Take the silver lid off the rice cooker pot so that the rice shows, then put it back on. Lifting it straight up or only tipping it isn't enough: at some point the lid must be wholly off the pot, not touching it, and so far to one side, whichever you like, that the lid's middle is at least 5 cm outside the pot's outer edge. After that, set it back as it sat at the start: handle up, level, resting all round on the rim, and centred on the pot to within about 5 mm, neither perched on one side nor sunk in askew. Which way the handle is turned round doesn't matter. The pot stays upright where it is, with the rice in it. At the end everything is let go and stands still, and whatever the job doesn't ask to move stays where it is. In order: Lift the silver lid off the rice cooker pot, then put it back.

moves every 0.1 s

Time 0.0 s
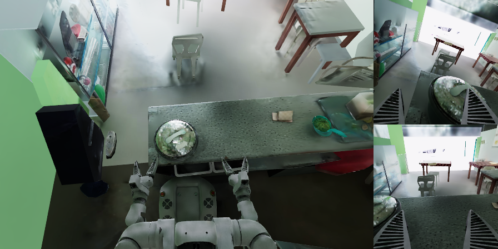C563 R577779339498535594600500502119e562739175 L451781335500535594594469512119e467739172

L504501504500503501460
L507502509500506502460
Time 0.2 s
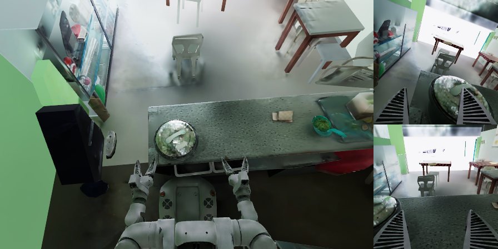C563 R577779339498535594600500502119e562739175 L451781336500536593595470511101e466740172

L514504516500511504472e459526516
L518505522500515505500e447533524
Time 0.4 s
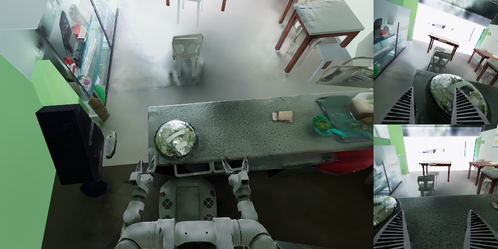C563 R577779339498535594600500502119e562739175 L454783339508536593596473503073e458746176

L523507527499519507500
L527506531499521507500
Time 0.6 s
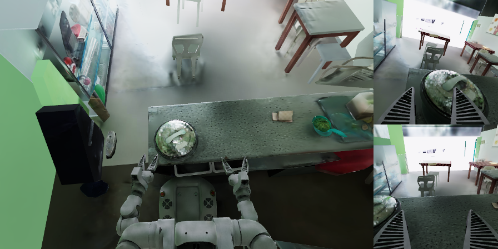C563 R577779339498535594600500502119e562739175 L458785344518539590597477490073e447753183

L527505533500522507500
L526505533500522507500
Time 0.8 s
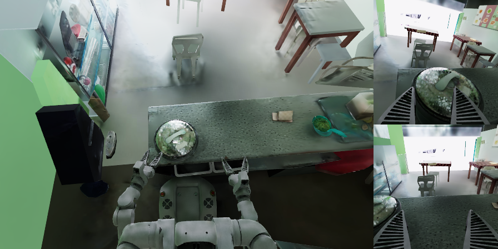C563 R577779339498535594600500502119e562739175 L463787350530541586595481476073e436760193

L524506533500522508500
L523506533500522508500
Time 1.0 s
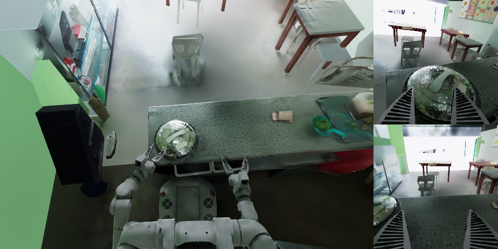C563 R577779339498535594600500502119e562739175 L468789356540543581591486462073e425763206

L523506532500522508500
L523506532500522509500
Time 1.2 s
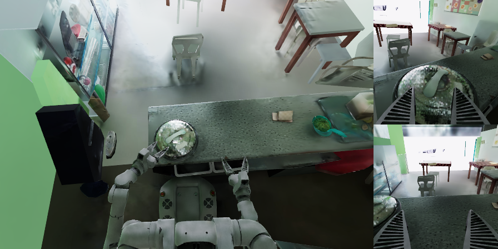C563 R577779339498535594600500502119e562739175 L473792362550546573585490448073e415763219

L521506532500521509500
L518505533500521509500
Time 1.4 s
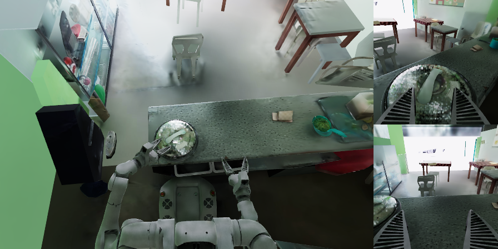C563 R577779339498535594600500502119e562739175 L478794367559550564576493436073e408760232

L515503532501519508500
L511501532501516507500
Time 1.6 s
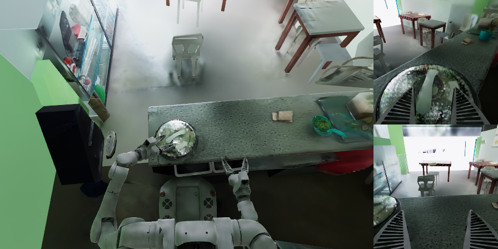C563 R577779339498535594600500502119e562739175 L482796372564553555567495426073e403755245

L508499527501513506500
L505497524502510505500
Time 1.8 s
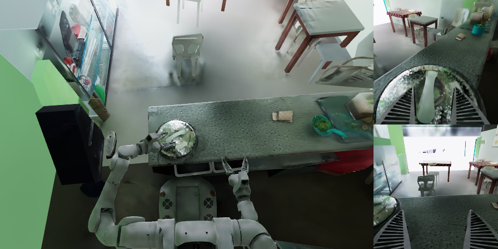C563 R577779339498535594600500502119e562739175 L484797376567556549560497420073e401752255

L503496517502507504500
L502496512501505502500
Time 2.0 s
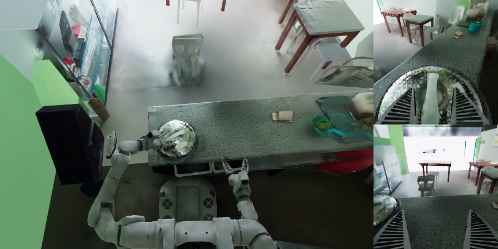C563 R577779339498535594600500502119e562739175 L485797378568557546557499418073e401750259

L500497507
L499498504
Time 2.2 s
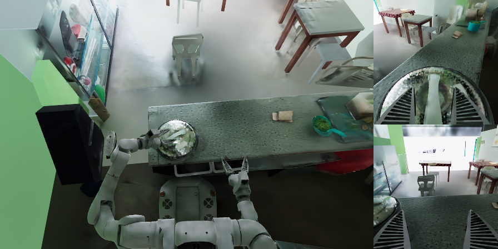C563 R577779339498535594600500502119e562739175 L485797380568557546556499417073e400749261

hold
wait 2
L506509504
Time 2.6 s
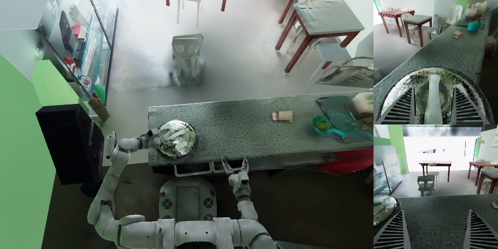C563 R577779339498535594600500502119e562739175 L486797380568557545556500417073e401749262

L512518508
L516522513
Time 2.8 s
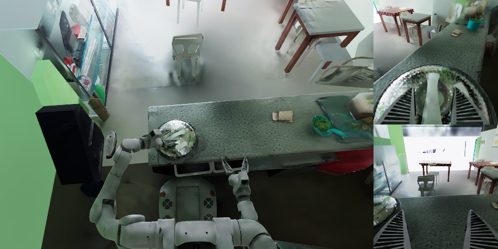C563 R577779339498535594600500502119e562739175 L488802381568558545555499417073e402751264

L517523515
L513516512
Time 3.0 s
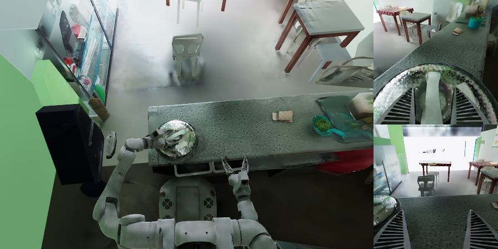C563 R577779339498535594600500502119e562739175 L492807383568558545555499417073e405753266

L509510509
L504504506
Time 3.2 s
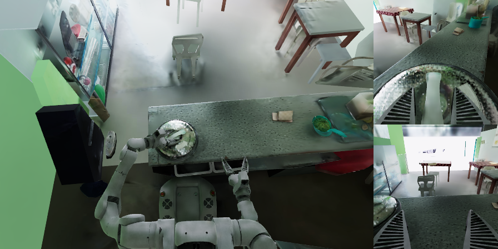C563 R577779339498535594600500502119e562739175 L493809384569557545555499417073e406754267

L501501503
L500499503
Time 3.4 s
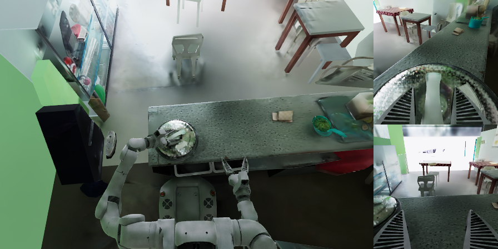C563 R577779339498535594600500502119e562739175 L493809385569557545555499417073e406754267

L500499502
L500499502
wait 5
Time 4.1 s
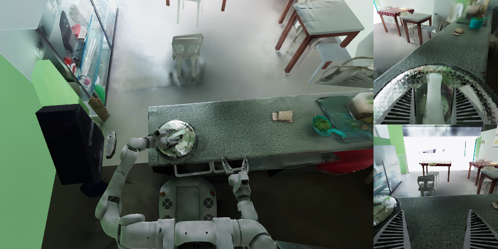C563 R577779339498535594600500502119e562739175 L493809385568557545556500417073e406754267

L500500500500500500460
L500500500500500500460
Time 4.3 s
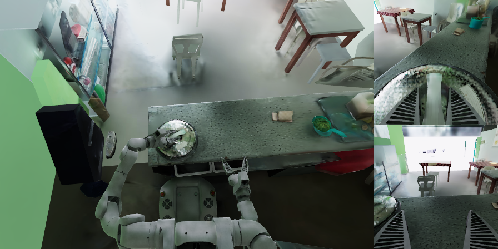C563 R577779339498535594600500502119e562739175 L493809385568557545556500417053e406754267

L500500500500500500460
L500500500500500500469
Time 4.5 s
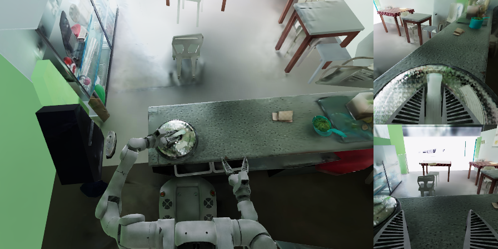C563 R577779339498535594600500502119e562739175 L493809385568557545556500417032e406754267

L500500500500500500470
L500500500500500500470
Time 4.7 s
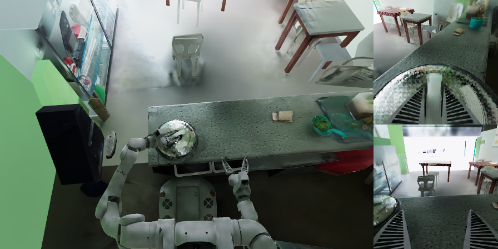C563 R577779339498535594600500502119e562739175 L493809385568557545556500417032e406754267

L500494500
L500489500
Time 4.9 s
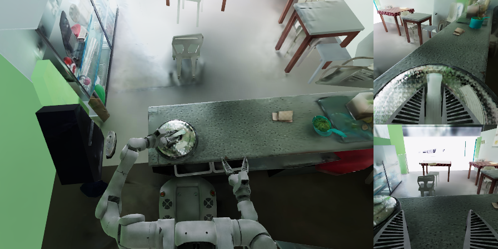C563 R577779339498535594600500502119e562739175 L493808385568557546556500417032e406754268

L507478501
L516470501
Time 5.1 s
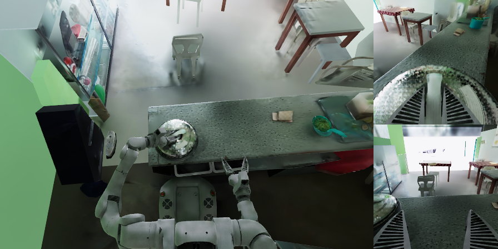C563 R577779339498535594600500502119e562739175 L494804385568558546556500417032e406753269

L537473504
L553480506
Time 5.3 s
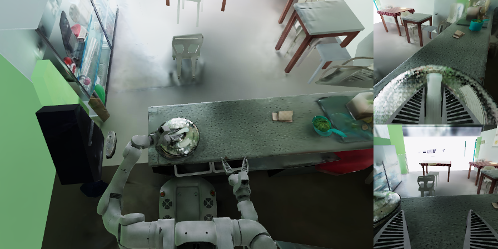C563 R577779339498535594600500502119e562739175 L499801386568558546556500417032e408754271

L561486506
L560488509
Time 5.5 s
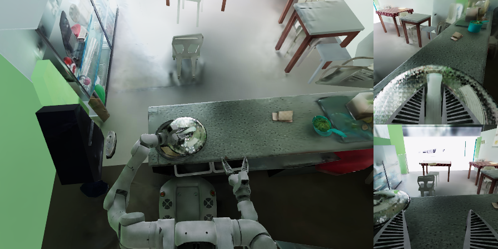C563 R577779339498535594600500502119e562739175 L514799387568558545556500417032e415757278

L562492508
L561493509
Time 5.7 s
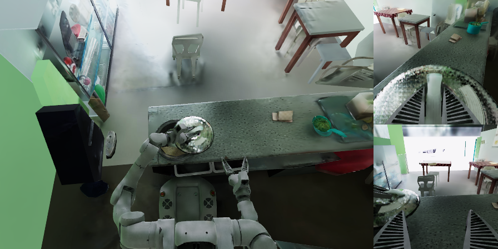C563 R577779339498535594600500502119e562739175 L526799389568558545556500417032e422759284

L558493508
L556493507
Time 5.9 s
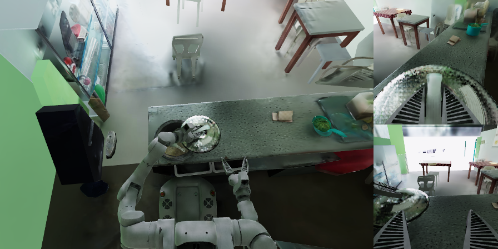C563 R577779339498535594600500502119e562739175 L537799391568558545556500417032e429760288

L548494506
L541494505
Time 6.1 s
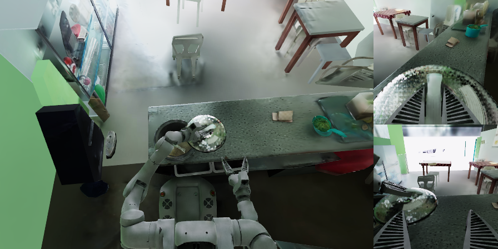C563 R577779339498535594600500502119e562739175 L546798392568558545556500417032e435760292

L528496505
L520496503
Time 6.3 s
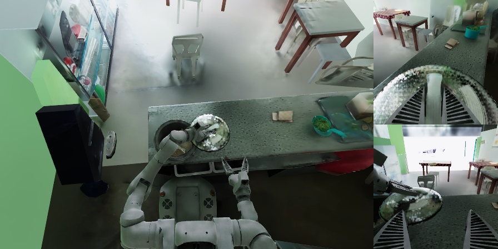C563 R577779339498535594600500502119e562739175 L550798392568557545555500417032e439760294

L509497503
L504498501
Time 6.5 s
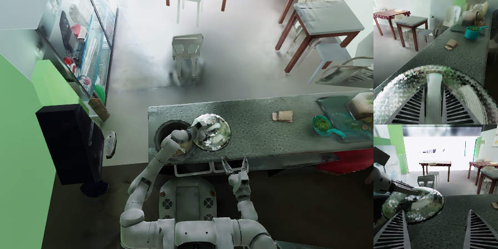C563 R577779339498535594600500502119e562739175 L552798393568557545556500417032e440760295

hold
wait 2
L491499499
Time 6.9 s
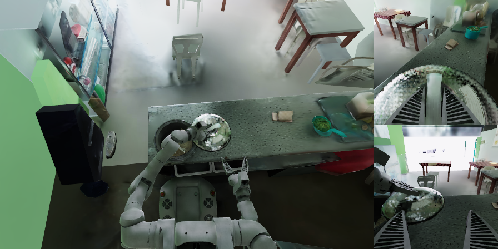C563 R577779339498535594600500502119e562739175 L552798393568557546556500417032e440760294

L482499498
L467500495
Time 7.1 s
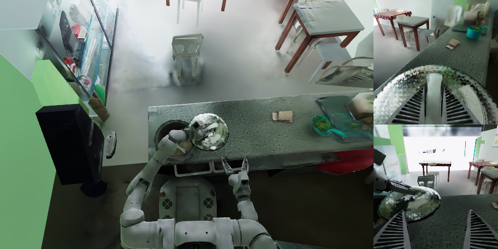C563 R577779339498535594600500502119e562739175 L547797393568557546556500417032e437760293

L458501491
L446502491
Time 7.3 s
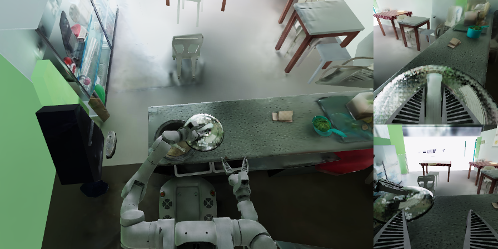C563 R577779339498535594600500502119e562739175 L538797392568557546556500417032e430760289

L440503489
L436504489
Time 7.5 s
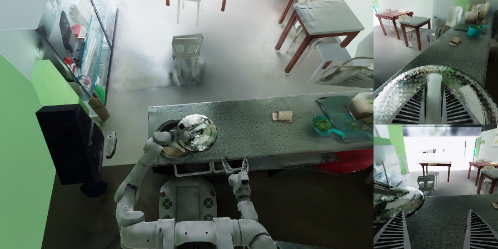C563 R577779339498535594600500502119e562739175 L525796391568557546556500417032e422759284

L436504488
L440506488
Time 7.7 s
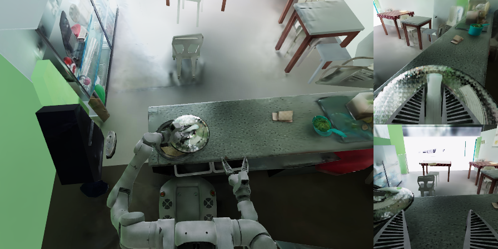C563 R577779339498535594600500502119e562739175 L512796389568557547556500417032e415757278

L443508488
L453514488
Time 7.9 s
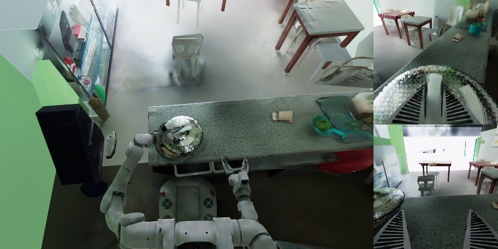C563 R577779339498535594600500502119e562739175 L504797388568556547556501417032e410755274

L460520490
L478523491
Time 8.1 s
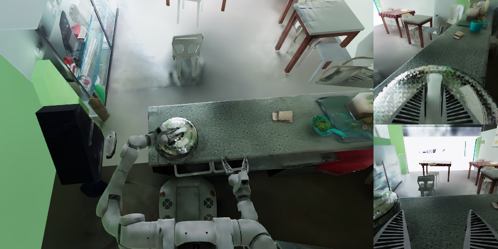C563 R577779339498535594600500502119e562739175 L494801386568557546556501417032e406754269

L490523494
L498518496
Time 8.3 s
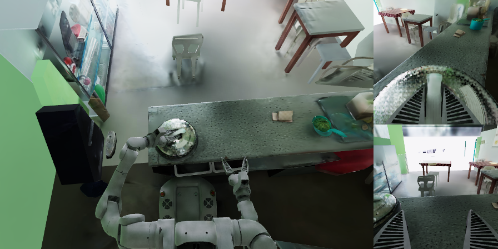C563 R577779339498535594600500502119e562739175 L493805386568557546556500417032e406754267

L500513497
L502508497
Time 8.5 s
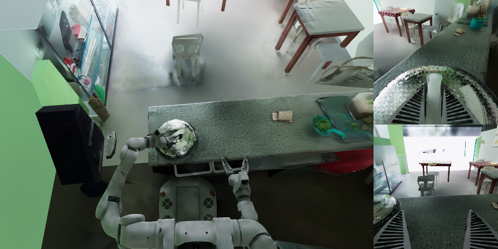C563 R577779339498535594600500502119e562739175 L493807385568557546556500417032e406754267

L502506497
L501504498
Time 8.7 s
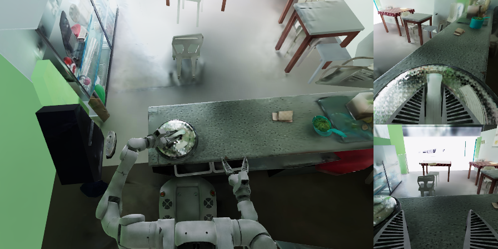C563 R577779339498535594600500502119e562739175 L493808385568557546556500417032e407754267

L501502498
hold
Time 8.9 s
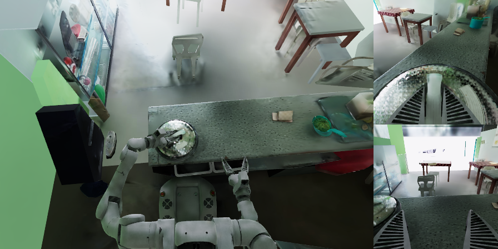C563 R577779339498535594600500502119e562739175 L493808385568557546556500417032e407755267

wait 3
L500501499500500500536
L500501499500500500536
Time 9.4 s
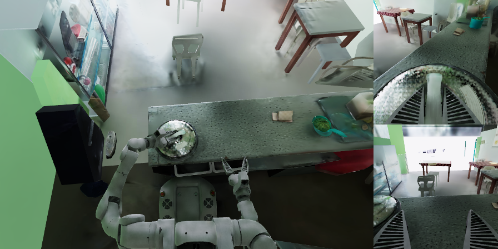C563 R577779339498535594600500502119e562739175 L493809385568557546556500417047e407755267

L500500500500500500532
L500499500500500500507
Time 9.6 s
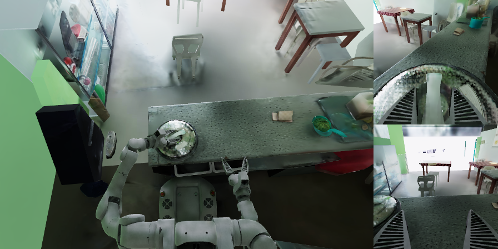C563 R577779339498535594600500502119e562739175 L493809385568557546556500417065e407755267

hold
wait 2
L497493499
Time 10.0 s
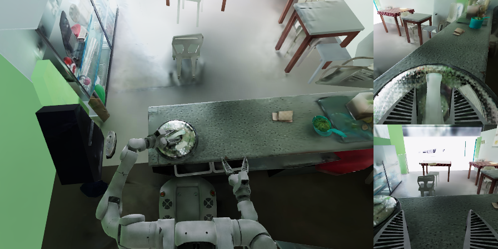C563 R577779339498535594600500502119e562739175 L493809385568557546556500417065e407755267

L494486497
L489478491
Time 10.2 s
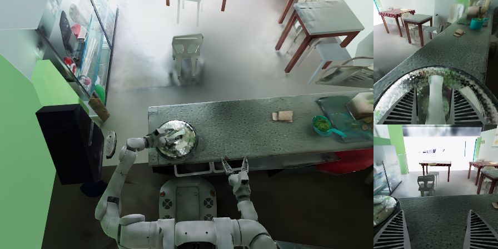C563 R577779339498535594600500502119e562739175 L492805385568557546556501417065e406754266

L484474486
L481476484
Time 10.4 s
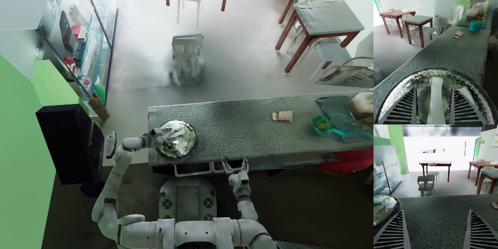C563 R577779339498535594600500502119e562739175 L487798383568556547556501417065e403751263

L480480483
L485487485
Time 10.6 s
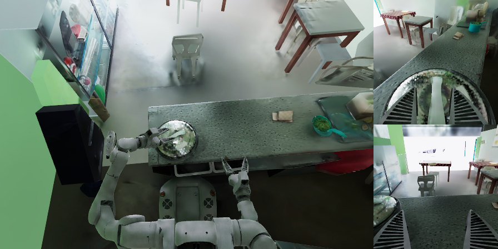C563 R577779339498535594600500502119e562739175 L483793380568556547556501417065e401749261

L489493488
L495498492
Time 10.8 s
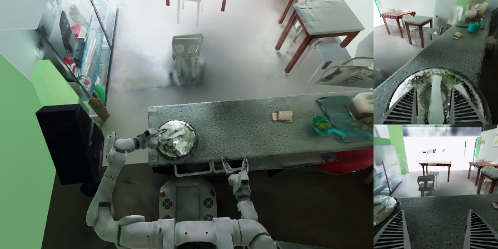C563 R577779339498535594600500502119e562739175 L482792379568557547556501417065e399748259

L499501495
L502501497
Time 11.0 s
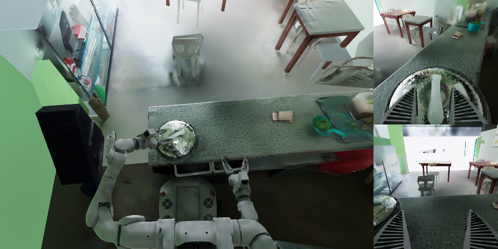C563 R577779339498535594600500502119e562739175 L481792378568557546556501417065e399748259

L501501497
L501501498
L502500498
